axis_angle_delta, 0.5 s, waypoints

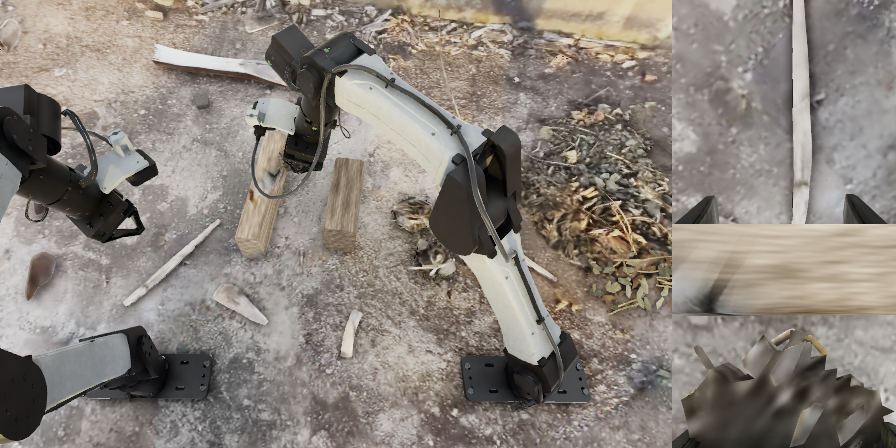R 371 66 127, 14 28 -95, 98 -14 10, 66. L 213 329 163, 17 -15 -97, -64 -77 1, 47. Camera -80 -6 711, 46 1 -89, 1 -100 -1

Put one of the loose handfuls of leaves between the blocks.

right position: 1.3 -0.4 -6.9; rotation: -0.92 0.38 -0.01 5.1; gripper: 6.1
left position: 0.0 0.0 0.0; rotation: -0.41 -0.16 -0.90 0.1; gripper: 4.6
